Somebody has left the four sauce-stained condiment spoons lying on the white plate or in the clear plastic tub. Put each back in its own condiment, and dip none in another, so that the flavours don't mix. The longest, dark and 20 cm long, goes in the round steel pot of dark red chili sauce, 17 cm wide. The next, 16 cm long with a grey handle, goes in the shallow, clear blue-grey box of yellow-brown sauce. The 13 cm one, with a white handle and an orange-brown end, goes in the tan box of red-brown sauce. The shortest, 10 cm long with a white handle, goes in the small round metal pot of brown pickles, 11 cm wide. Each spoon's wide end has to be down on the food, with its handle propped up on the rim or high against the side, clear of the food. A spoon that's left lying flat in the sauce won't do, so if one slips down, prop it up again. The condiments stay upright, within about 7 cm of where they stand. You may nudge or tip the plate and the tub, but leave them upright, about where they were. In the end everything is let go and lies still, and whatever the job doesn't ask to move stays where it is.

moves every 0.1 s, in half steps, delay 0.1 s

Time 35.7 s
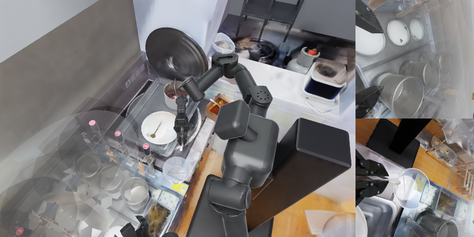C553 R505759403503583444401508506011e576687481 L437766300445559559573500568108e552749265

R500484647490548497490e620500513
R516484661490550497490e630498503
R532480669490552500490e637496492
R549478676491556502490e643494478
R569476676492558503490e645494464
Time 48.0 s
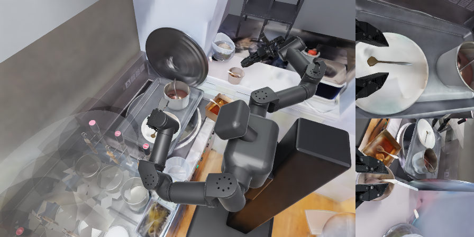C553 R606720531423564505510505599021e662678440 L469757437495586552591525468061e480716331

hold
hold
hold
L496516511502494493472
L490534520504488485472
L490544523506484481478
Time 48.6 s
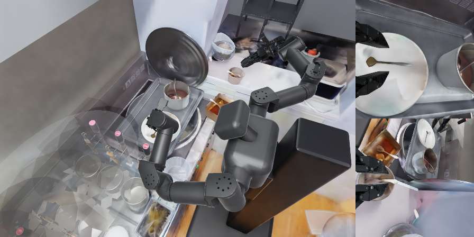C553 R606720531423564505510505599021e662678440 L468759439496585552593523470048e481718332

L490544523507484480492
L498528514505490486500
L497526510503492488500
L497526512503492488500e506508505
L496530511503490488500e505508504
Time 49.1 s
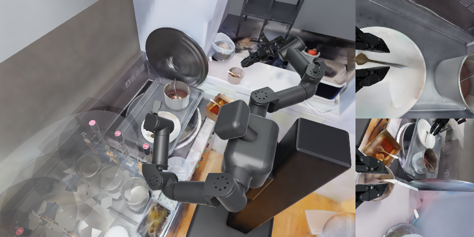C553 R606720531423564505510505599021e662678440 L466767443501583556597512480033e486724334

L495516506502494493500
L500512503502496496500
L500514503502496496500
L502516503
L501514502502498496500
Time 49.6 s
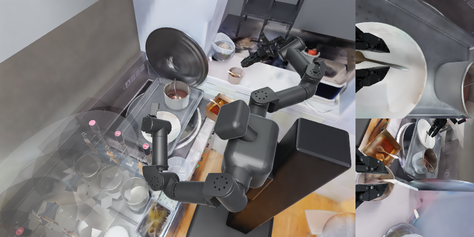C553 R606720531423564505510505599021e662678440 L465771444503582557599507485033e487725335

L501512502e494494495
L498514501500498497500e491492494
L492512499499498498500
L496508498
L499504498
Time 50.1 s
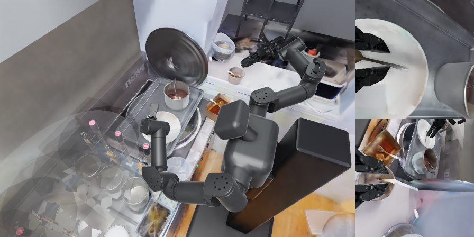C553 R606720531423564505510505599021e662678440 L465774445504582558599505486033e487725334

hold
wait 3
L500512497500498500500
L502520496
L504522495502498499500
L500516497
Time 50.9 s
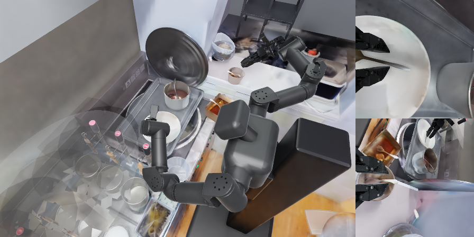C553 R606720531423564505510505599021e662678440 L466777444504582558599504487033e487727334

L499512496
L499508498e492492493
L497508500e491490494
L494508499
L496510498
